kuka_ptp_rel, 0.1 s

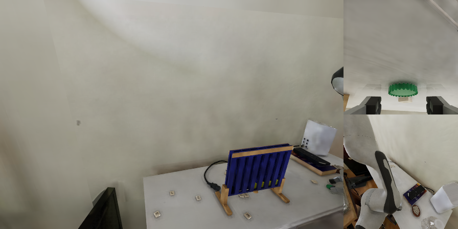R joints -17 70 -37 -117 116 99 61, 340 -340 22, 69 32 -64, -42 91 0, 48. Camera 139 542 531, 89 -35 -31, -37 -93 0

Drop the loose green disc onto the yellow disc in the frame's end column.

PTP_REL {A1 -0.13, A2 0.28, A3 0.11, A4 0.32, A5 0.07, A6 0.06, A7 -0.04}
GRIP(44.7)
